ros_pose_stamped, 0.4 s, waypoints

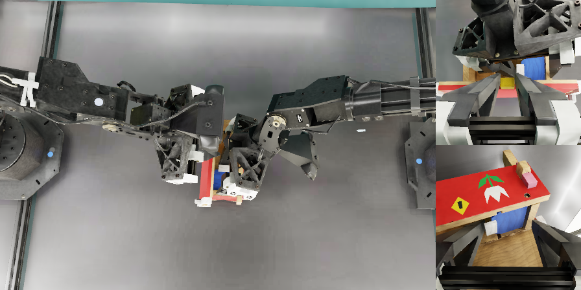R -52 13 92, -34 38 -86, -93 0 37, 55. L -13 34 171, -2 -61 -79, -100 3 0, 16. Camera -173 14 812, 25 2 -97, 3 -100 -1
right_pose: {position: {x: -0.0521, y: 0.0134, z: 0.0921}, orientation: {x: -0.657, y: 0.706, z: 0.264, w: 0.005}}
right_gripper: {position: 0.0550}
left_pose: {position: {x: -0.0130, y: 0.0339, z: 0.1713}, orientation: {x: 0.657, y: -0.680, z: 0.226, w: 0.234}}
left_gripper: {position: 0.0158}

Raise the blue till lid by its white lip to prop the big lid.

right_pose: {position: {x: -0.0601, y: 0.0118, z: 0.1045}, orientation: {x: -0.652, y: 0.709, z: 0.266, w: 0.037}}
right_gripper: {position: 0.0562}
left_pose: {position: {x: -0.0130, y: 0.0338, z: 0.1714}, orientation: {x: 0.657, y: -0.680, z: 0.226, w: 0.234}}
left_gripper: {position: 0.0133}
